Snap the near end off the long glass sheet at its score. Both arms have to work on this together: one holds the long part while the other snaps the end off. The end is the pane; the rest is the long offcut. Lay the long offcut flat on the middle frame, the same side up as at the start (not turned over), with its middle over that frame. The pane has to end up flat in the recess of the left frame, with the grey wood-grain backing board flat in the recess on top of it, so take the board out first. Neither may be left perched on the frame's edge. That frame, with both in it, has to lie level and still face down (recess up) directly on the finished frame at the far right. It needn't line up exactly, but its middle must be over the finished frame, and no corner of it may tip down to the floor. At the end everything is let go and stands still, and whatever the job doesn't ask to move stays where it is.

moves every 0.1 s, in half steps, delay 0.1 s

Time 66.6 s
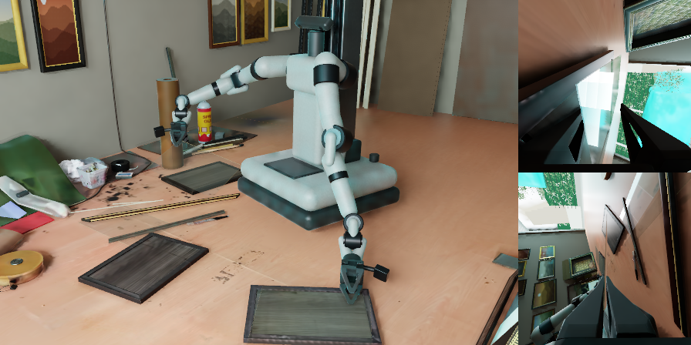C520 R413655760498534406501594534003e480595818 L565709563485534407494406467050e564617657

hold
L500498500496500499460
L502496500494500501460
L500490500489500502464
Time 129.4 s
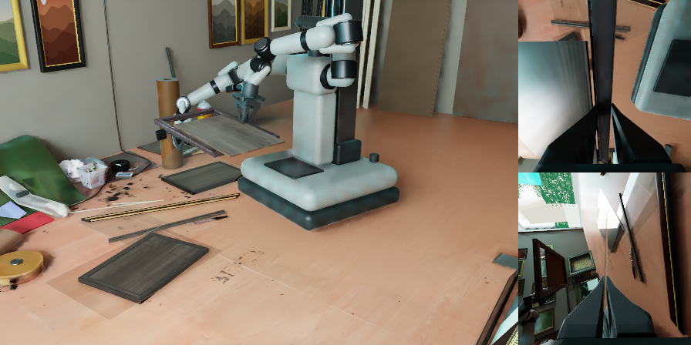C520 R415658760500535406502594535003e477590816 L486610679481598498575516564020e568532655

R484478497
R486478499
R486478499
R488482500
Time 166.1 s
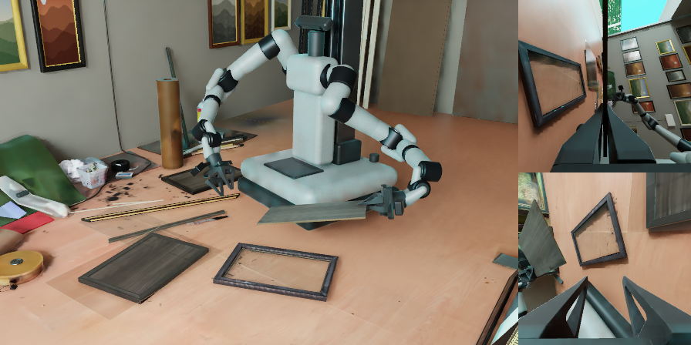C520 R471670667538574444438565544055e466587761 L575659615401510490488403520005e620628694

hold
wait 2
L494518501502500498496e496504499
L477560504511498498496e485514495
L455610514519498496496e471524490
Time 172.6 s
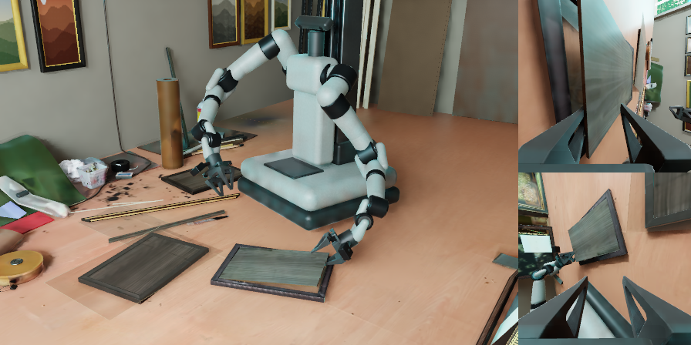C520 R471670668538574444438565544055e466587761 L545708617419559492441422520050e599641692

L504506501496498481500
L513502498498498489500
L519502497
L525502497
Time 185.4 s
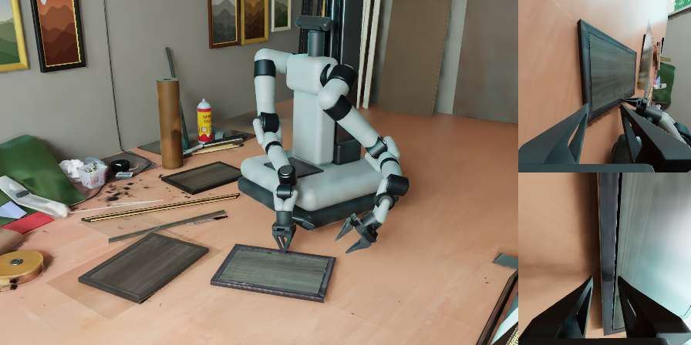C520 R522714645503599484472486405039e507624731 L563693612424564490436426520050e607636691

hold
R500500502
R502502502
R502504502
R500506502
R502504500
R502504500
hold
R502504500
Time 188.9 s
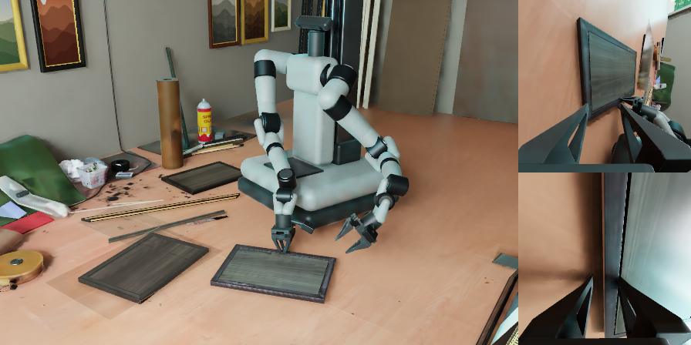C520 R521718645502599484473485405039e509623729 L563693612424564490436426520050e607636691

hold
R502502502
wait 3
R502500500498500500460
R500502502496500501460
R497502504493500503475
R495504503489502506480
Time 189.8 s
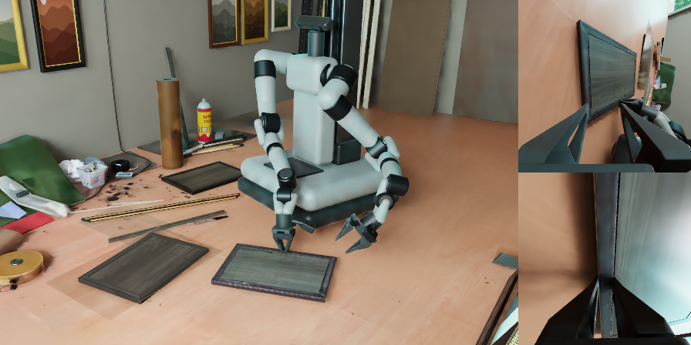C520 R521717645503598482473483405021e509624730 L564693612424564490436426520050e607636691

R495502503489500506480
R496502501491500504480
R495496503493500503490
R495490503493500503490
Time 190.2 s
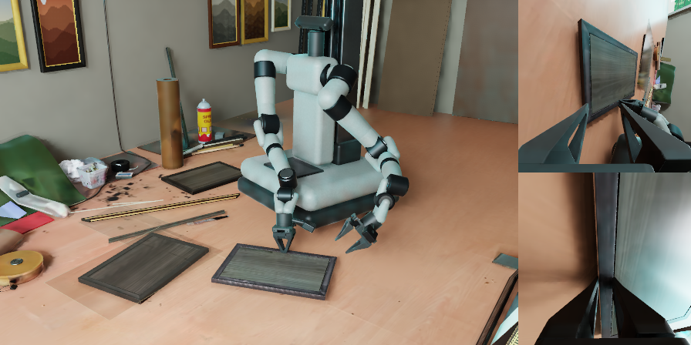C520 R522717645501597477472478406021e508626734 L564693612424564490436426520050e607636691

R489484504491500504490
R484476497488500508490
R475462491480502510490
R465450481471504513490
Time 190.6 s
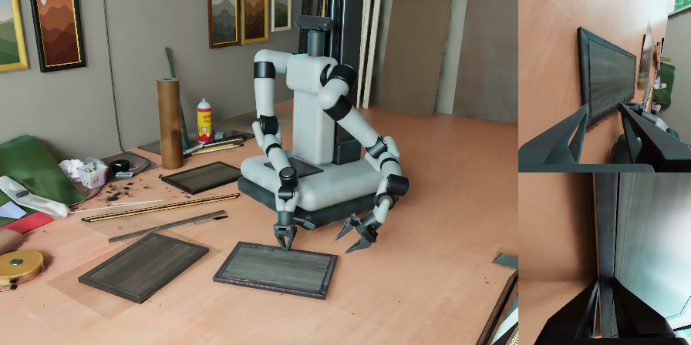C520 R523717649502597474471476407022e506629740 L564693612424564490436426520050e607636691

R453438471462506517490
R451424460458506518490
R453414456454504518490
R453412458456504518490
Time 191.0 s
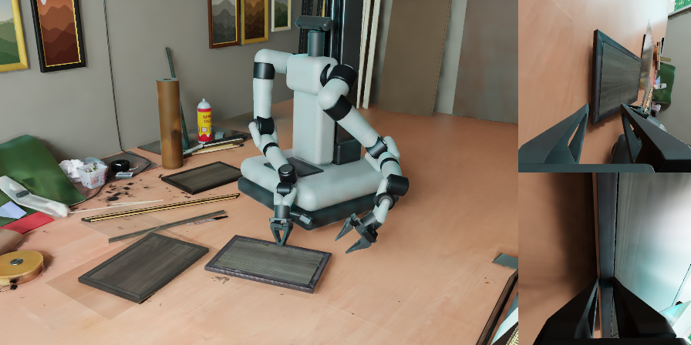C520 R518711650494590456469457416023e502631749 L564693612424564490436426520050e607636691

R441412466457508520490
R437418478462512519492
R500500500500500500500
R500500500500500500500
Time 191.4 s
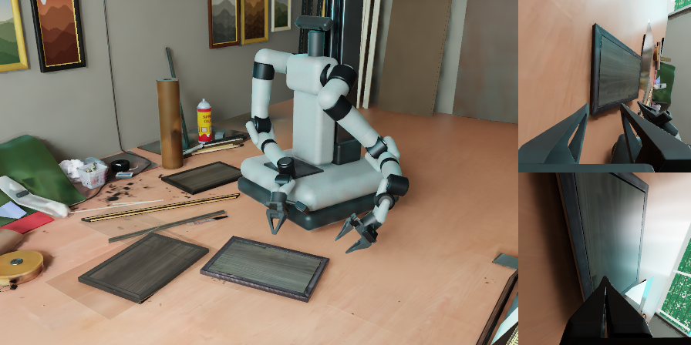C520 R511702646485579441469440427000e500632754 L564693612424564490436426520050e607636691

R492478488493502503500
R490464480487502504500
R492482490495500503500
R492484490495500503500
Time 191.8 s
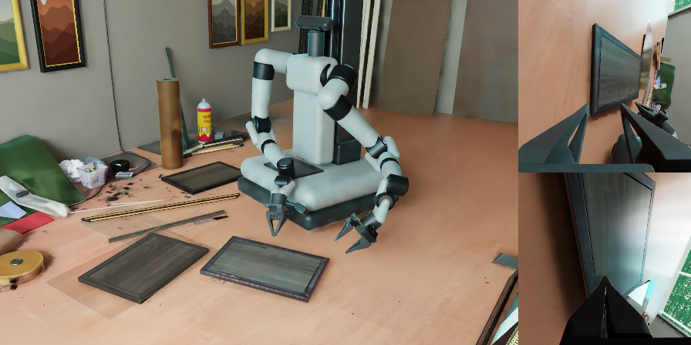C520 R512701646486579440468439427000e500632754 L564693612424564490436426520050e607636691

R494482489495500503500
R492482488495500503500
R493486493
R495492495
R496494497
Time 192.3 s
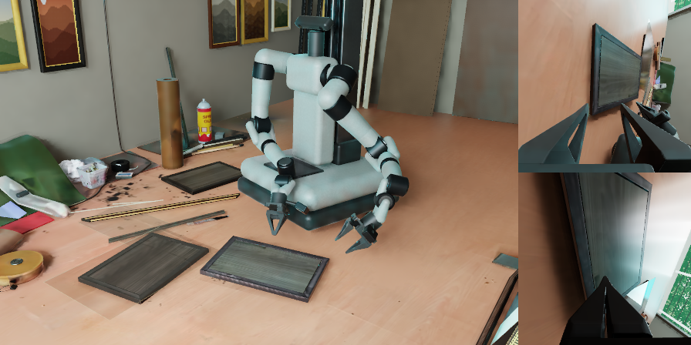C520 R512700645486578439468438428000e500632754 L564693612424564490436426520050e607636691

R496496497
R496496497
R496498499
hold
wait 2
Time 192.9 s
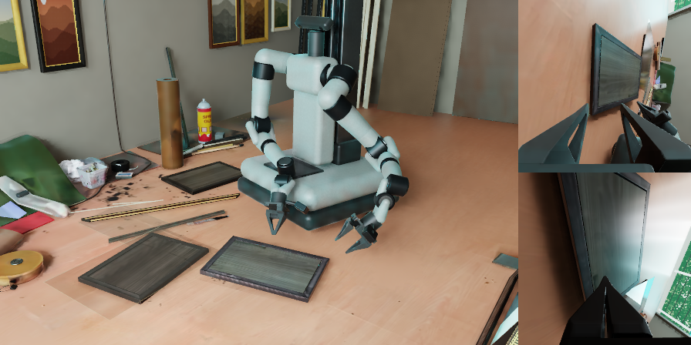C520 R511699645485578439469437429000e500632754 L564693612424564490436426520050e607636691

hold
Re502500500
R498502502499504496500e502502502
R495506503500510488500e502502502
R488510508501516482500e501504504
R485514513504520478500e502506509
R487516516503522472500e502506511
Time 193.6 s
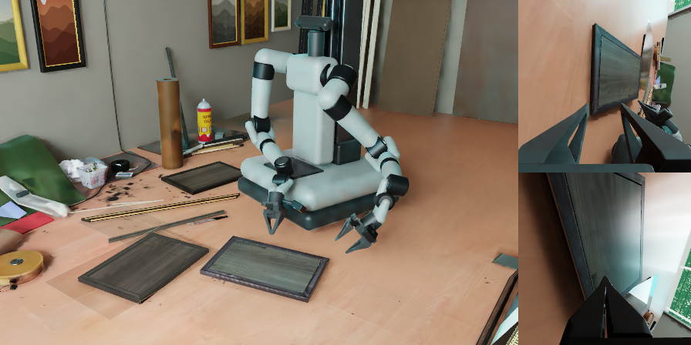C520 R508699645488579440454442433000e499632755 L564693612424564490436426520050e607636691

R484518519504526468500e502508513
R487522524505530464500e505510515
R489524524503532462500e507512518
R489522524502534460500e507512518
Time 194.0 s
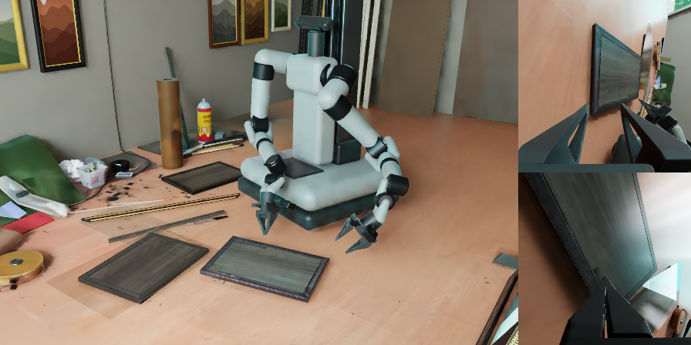C520 R503701648495582442429456445000e499633757 L564693612424564490436426520050e607636691

R489520526502538456500e506512520
R486518528503540454500e506512520
R486514528503538454500e506512522
R488512528503538454500e506512523
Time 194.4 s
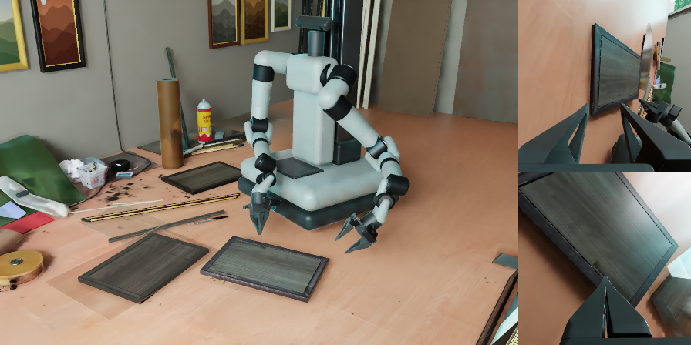C520 R498702651505582443407483467000e499634760 L564693612424564490436426520050e607636691

R488508528501540451500e508512524
R489504526501540451500e508512524
R485500526499538453500e508510524
R487494524499536453500e507510526
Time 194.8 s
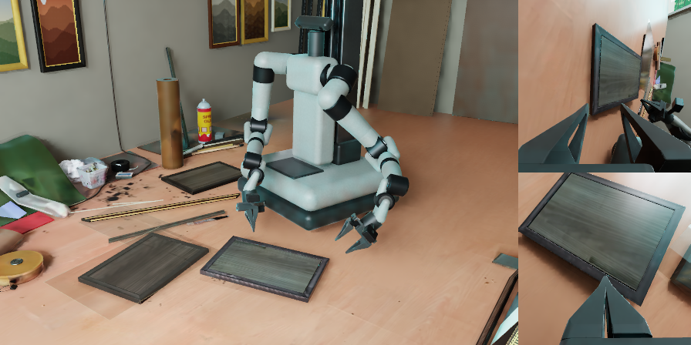C520 R493700654514578439401510491000e499636763 L564693612424564490436426520050e607636691

R485490526499536453500e507510526
R483486523496534455500e507510526
R483482523494532458500e509510526
R483480525495530460500e509510526
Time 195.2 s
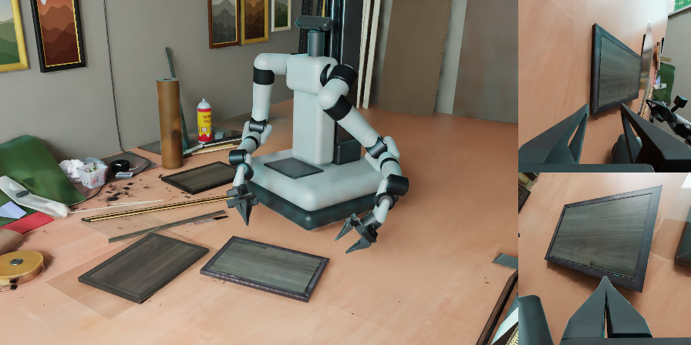C520 R487694657521570431409540513000e499637768 L564693612424564490436426520050e607636691

R483478523495526460500e510508524
R482474521493524462500e508508522
R482472521492522466500e508506524
R485474524494520468500e510506522
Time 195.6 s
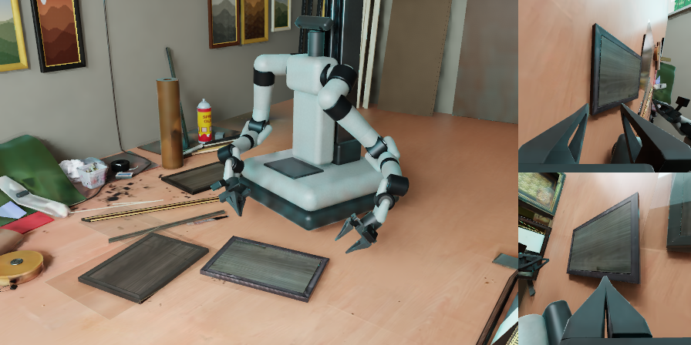C520 R481685660524559423428564526000e499638772 L564693612424564490436426520050e607636691

R485476524493516472500e510506520
R486478522493514474500e509506518
R488482520494512478500e509504518
R493484517496510481500e507504516
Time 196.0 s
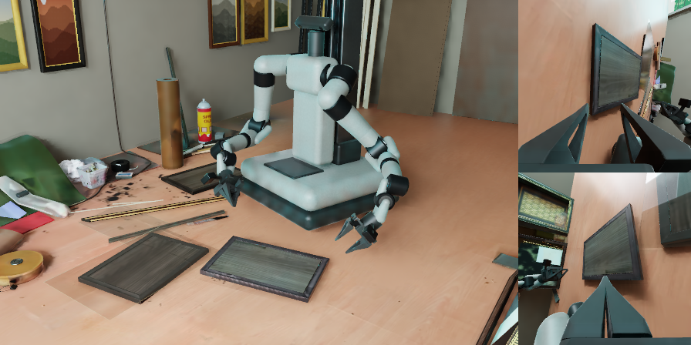C520 R476679663525551418439575528000e499638775 L564693612424564490436426520050e607636691

R497488516495508485500e508504512
R497494514496506489500e508504510
R502504511500504492500e509504508
R507508507501502494500e507504503
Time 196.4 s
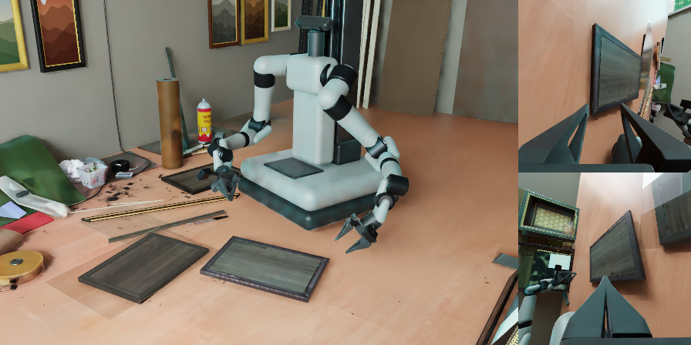C520 R474676664525547415445579528000e500638776 L564693612424564490436426520050e607636691

R509510508
R507510505
R507508505
R507510505
R507508505
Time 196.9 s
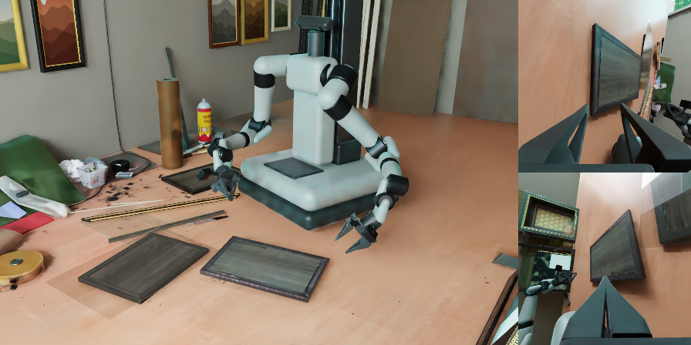C520 R475676665525547415446580528000e500639776 L564693612424564490436426520050e607636691

R504504503
hold
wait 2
R502510502501502496540
R502520502500504492540
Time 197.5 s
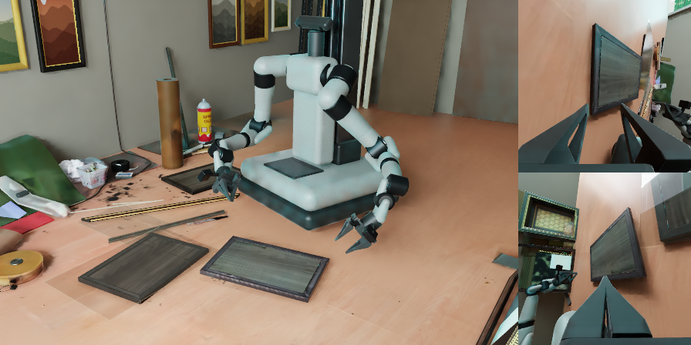C520 R475677665525546415447580528008e501639776 L564693612424564490436426520050e607636691

R504544503501508482540
R506562503501510474532
R506566499498514469519
R507566497498516469508
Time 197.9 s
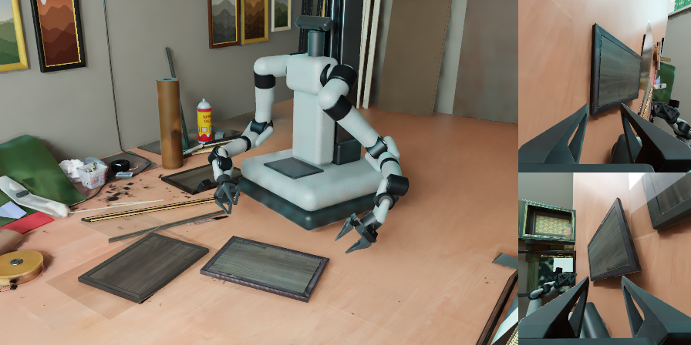C520 R476689667527545415462586534058e502640775 L564693612424564490436426520050e607636691

R507564495497514471500
R507554495497512475500
R501536494497508483500
R496524491496508489500
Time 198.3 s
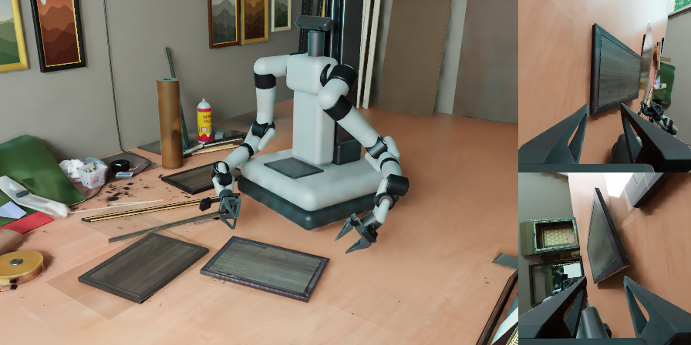C520 R478701668527540413482591536059e504641771 L564693612424564490436426520050e607636691

R498522489498506491500
R492508488e484492487 Le500500500
R488504488496502497500
R487492485e479488492 Le500500500
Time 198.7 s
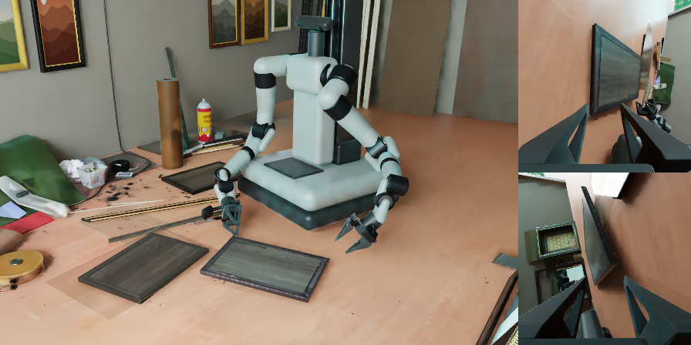C520 R478706668527538412489592537059e503640769 L564693612424564490436426520050e607636691

R492500490
R494500487496500501500
R492504488
R495500485
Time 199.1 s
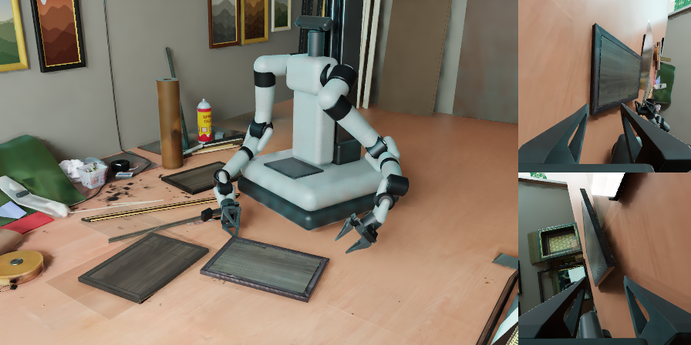C520 R479709668526538411491593537059e501639767 L564693612424564490436426520050e607636691

R491496482
R491496484496500501500
R493498484
R493498484
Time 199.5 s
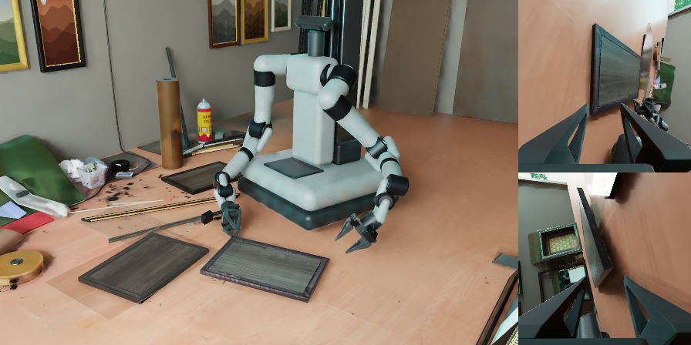C520 R479711667527537411492593536059e500639765 L564693612424564490436426520050e607636691

R490494486
R490488488
R490488490
R489490492
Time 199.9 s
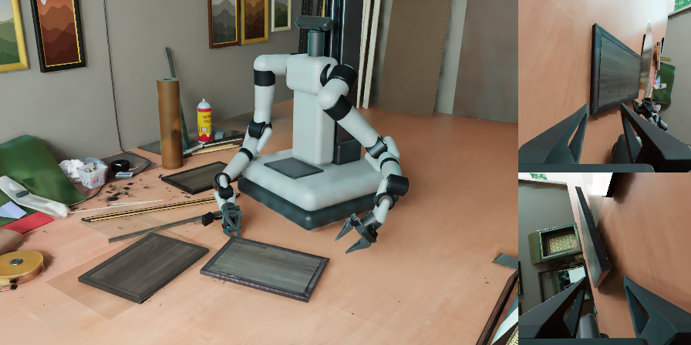C520 R479711666527537411492593536059e500638764 L563693612424564490436426520050e607636691

R491490492
R491490492
R497496495
R499498496
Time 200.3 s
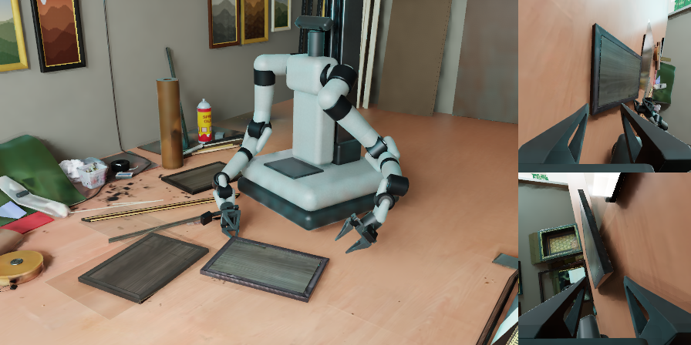C520 R478710665526536410491593535059e500638764 L564693612424564490436426520050e607636691

hold
hold
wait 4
R501500494
R502500490498500500500
